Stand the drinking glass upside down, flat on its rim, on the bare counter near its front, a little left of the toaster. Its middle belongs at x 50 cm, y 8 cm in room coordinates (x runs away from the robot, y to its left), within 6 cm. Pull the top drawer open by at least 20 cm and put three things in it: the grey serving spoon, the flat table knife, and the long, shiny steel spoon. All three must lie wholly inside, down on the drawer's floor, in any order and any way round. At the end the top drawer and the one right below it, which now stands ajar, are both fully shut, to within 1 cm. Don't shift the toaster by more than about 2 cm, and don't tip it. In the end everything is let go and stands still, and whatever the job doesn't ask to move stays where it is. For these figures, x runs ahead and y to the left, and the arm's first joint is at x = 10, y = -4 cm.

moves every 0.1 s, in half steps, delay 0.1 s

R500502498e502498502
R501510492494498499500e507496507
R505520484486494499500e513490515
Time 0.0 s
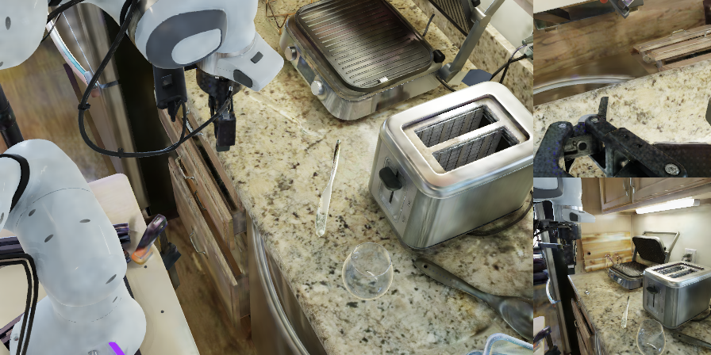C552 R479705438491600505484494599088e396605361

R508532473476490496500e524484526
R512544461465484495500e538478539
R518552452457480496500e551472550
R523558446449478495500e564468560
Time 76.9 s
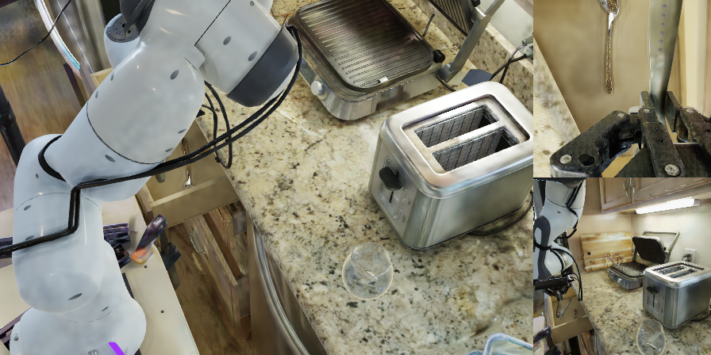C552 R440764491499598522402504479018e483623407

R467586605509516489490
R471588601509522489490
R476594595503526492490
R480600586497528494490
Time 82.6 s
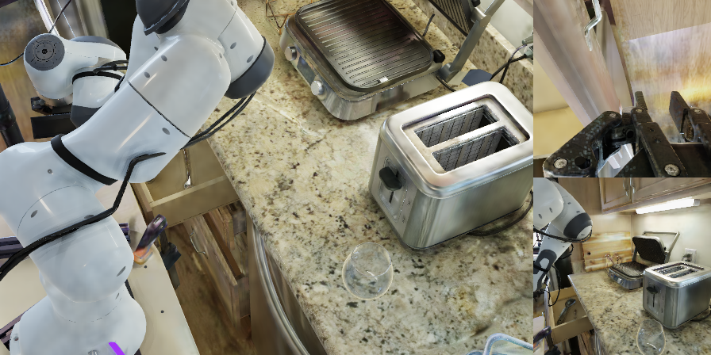C552 R389776513484590542403493478029e478652437

R530530547515506493500
R543510548515508493500
R548498544515508493500
R544494538515508493500
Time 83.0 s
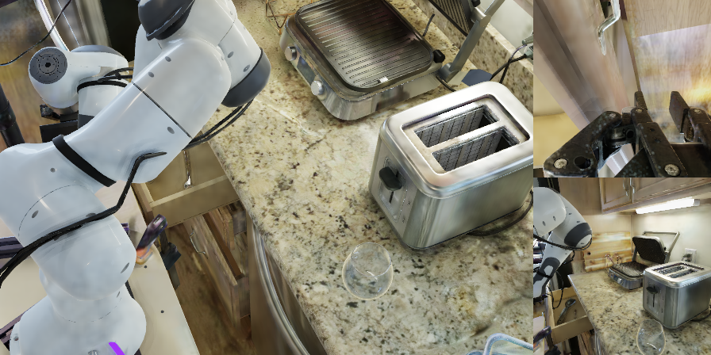C552 R392783518489589545402499479029e477658440

R541492534513508493500
R564496544515510489500
R585500556519512484500
R596504564518514482500
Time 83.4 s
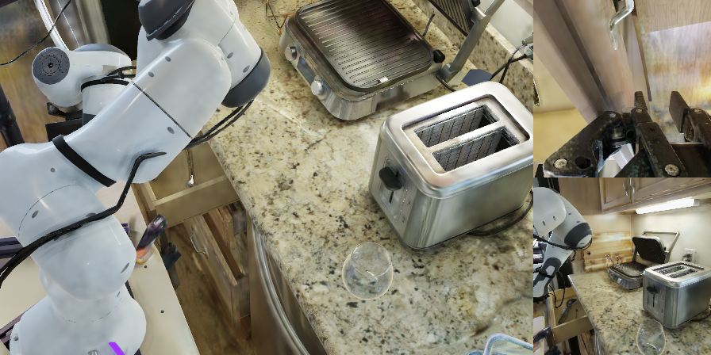C552 R396783521493588548402502481029e478658440

R609508568518516480500
R613512570518516478500e514514495
R606514565518514480500e512518495
R602522563518516480500
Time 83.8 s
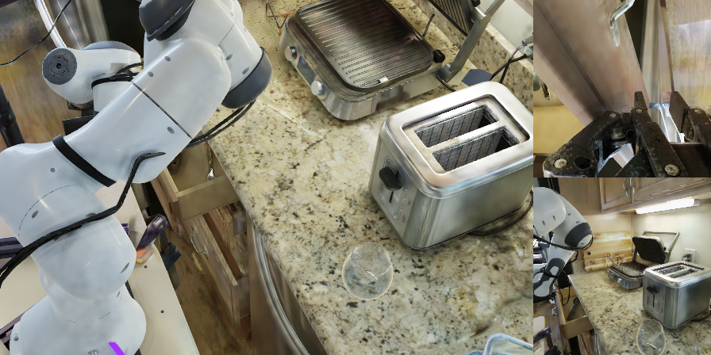C552 R408785529504585552402512487029e478659440

R596530562517516484500
R583534555515516487500
R581540557515516487500
R580544559515516485500
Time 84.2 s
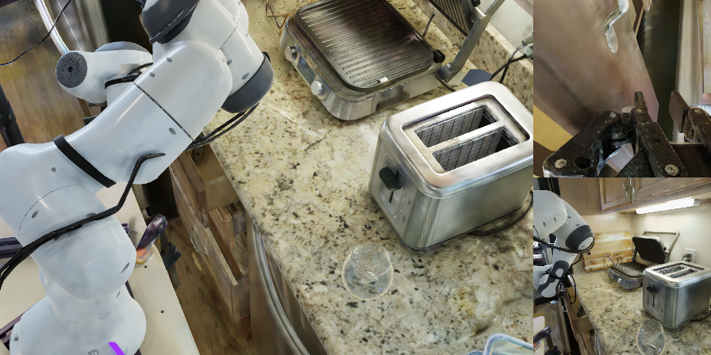C552 R421789535514582555402521494029e478662440

R572538558515516487500
R574536560515516487500
R574532564515516487500
R568522558515514489500
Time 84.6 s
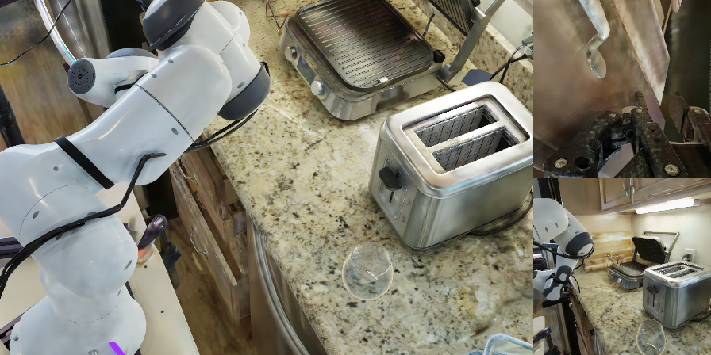C552 R431796541524580555404528501029e477668442

R559512553515510491500
R553504547515508491500
R548500544513506493500
R537494535514504495500
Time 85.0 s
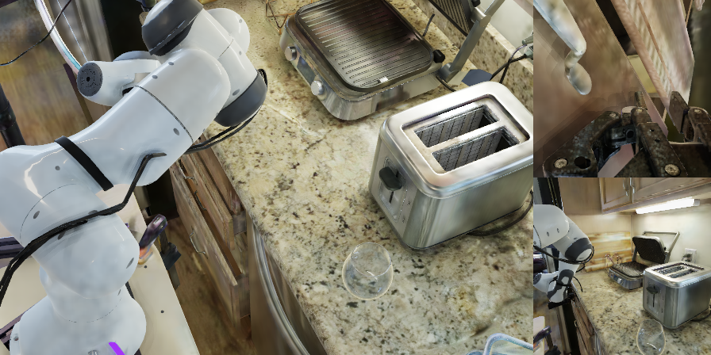C552 R438800545530578555405532506029e476672444

R527490530512504495500
R495496507506500495500
R467502485500500496500
R453504474496498496500
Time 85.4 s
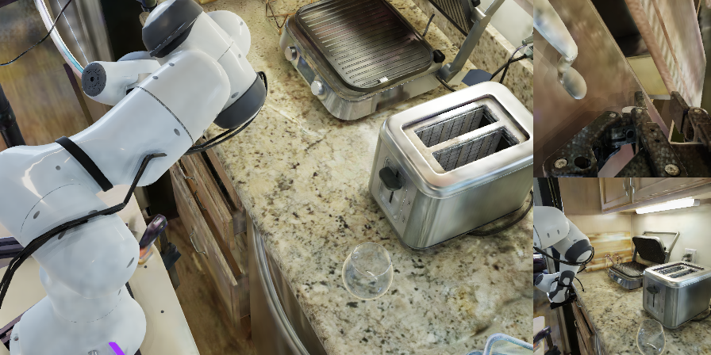C552 R440801546532577555406533507029e475674444

R436512460490498497500
R431516450484498495500
R440514453484498495500
R455532466482496496500e481524512
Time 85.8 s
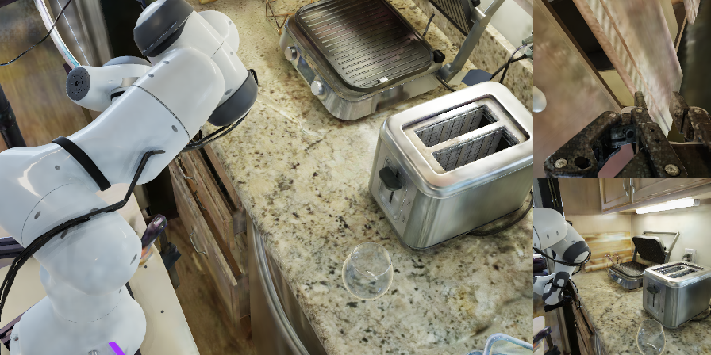C552 R431805541532580551406535505029e472675446

R468552479480496496500e477542512
R481558490482498496500
R499566506483500493500
R512570519485500491500
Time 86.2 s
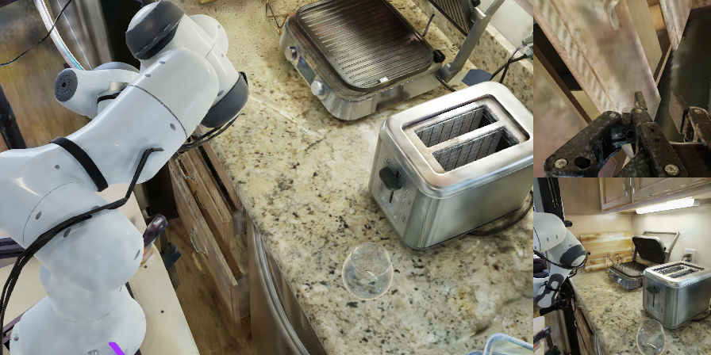C552 R426813537533584543407537499029e468679449

R524548526491500491500
R531526529497502490500e471520513
R535506527503502492500e477500510
R535492527505500491500
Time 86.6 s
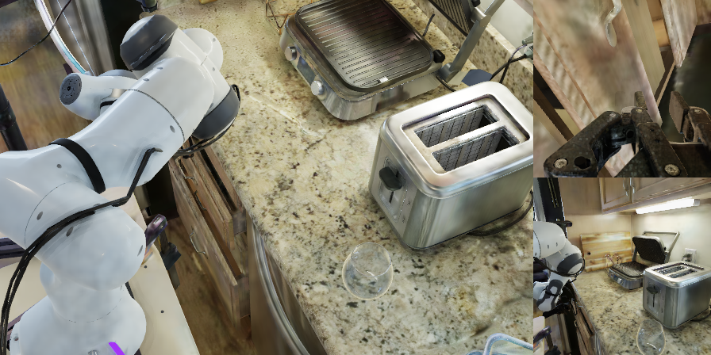C552 R430821538537585538409541498029e465686450

R531486527505500493500
R531482527506500495500
R532480525506500495500
R535480527507500493500e487478507
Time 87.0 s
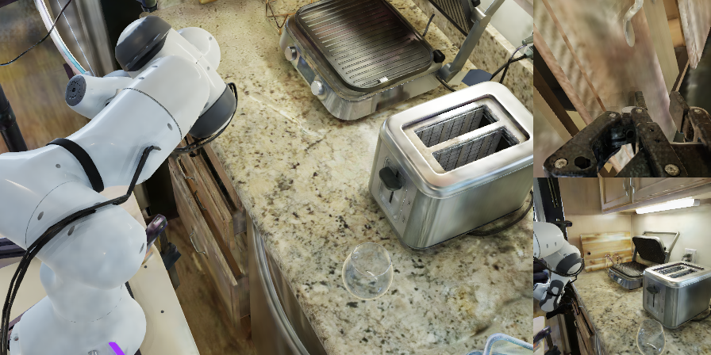C552 R434822540540583538410544499029e463687451

R543480528507500491500e485476509
R545480530507500491500
R545474530507502491500
R539470527507502493500
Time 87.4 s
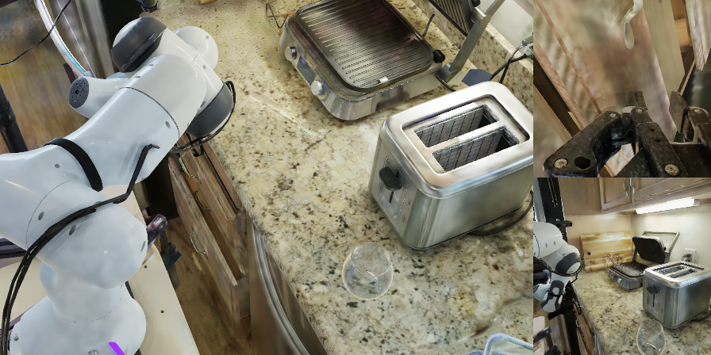C552 R437824541542582539411546498029e462687451

R534470525508502495500
R534470523508500495500
R534470523508500495500
R536470523507500493500e489468507
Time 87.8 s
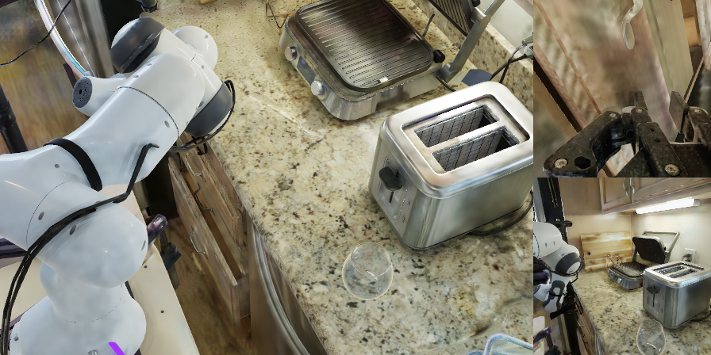C552 R440824542544581539412548499029e461687451

R532470521507500493500e489468507
R528468520508500495500
R522468518508502495500
R520468516508502497500
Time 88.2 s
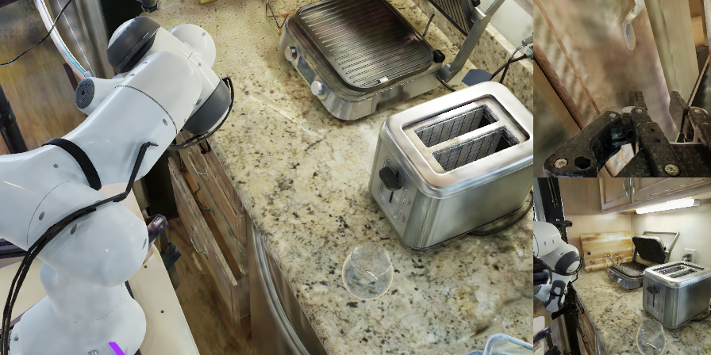C552 R441824543545580540413549498029e460687452

R518468516508504497500
R518468516508504499500
R518468516508502497500
R513472513
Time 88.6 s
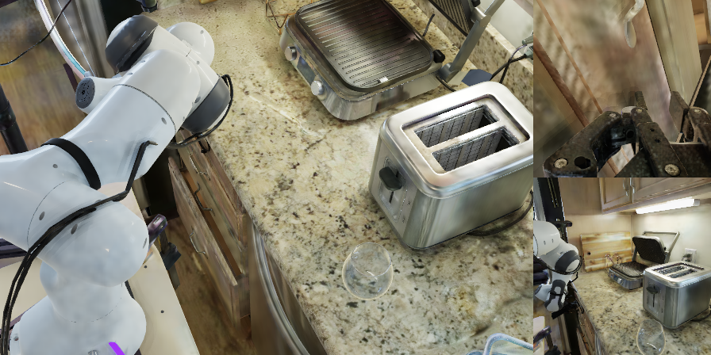C552 R442823544545580541413549500028e460686452

R511480505
R512488503
R514492501
R514496499
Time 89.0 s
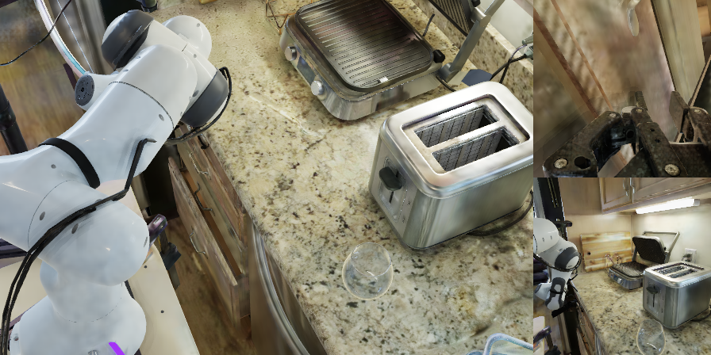C552 R442821545545579542413549501029e459684452

R514496499
R490492481497504506500
R466488463495506516500
R456486454494506519500
R439470425490502527500
R425454400485498533500
